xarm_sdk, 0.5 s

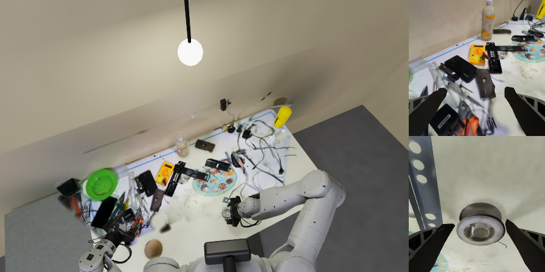R 266 -75 16, 11 40 -91, -97 26 -1, 74. L 259 392 166, 75 -34 -57, -40 -92 2, 82. Camera 57 53 1264, 48 -3 -88, -8 -100 -1
right.set_servo_cartesian([266.4, -75.2, 16.1, -179.6, 24.5, -105.0])
right.set_gripper_position(764)
left.set_servo_cartesian([258.9, 392.4, 166.4, 177.8, -55.2, -21.6])
left.set_gripper_position(850)

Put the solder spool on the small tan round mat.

right.set_servo_cartesian([267.1, -74.0, 15.5, -179.8, 25.0, -104.9])
right.set_gripper_position(28)
